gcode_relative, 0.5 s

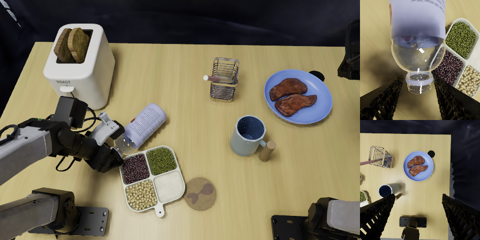R 275 -354 302, 42 2 -91, 1 -100 -2, 94. L 176 223 30, 15 -42 -90, -63 -74 24, 63. Camera -88 2 713, 50 4 -87, 5 -100 -2

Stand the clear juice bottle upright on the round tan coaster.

T2 G91 G1 X1.3 Y-0.3 Z0.0 A0.1 B0.0 C0.0 S64.3
